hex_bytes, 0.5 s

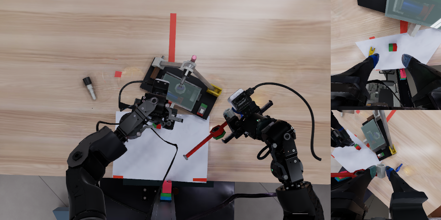R 179 1043 67, -42 84 33, 77 14 62, 22. L -33 1135 53, -3 99 -11, 97 0 -25, 57. Camera 1209, 0 100 7, 100 0 0

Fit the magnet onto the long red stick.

800800800800800800FFF8448618A77D674B76661A
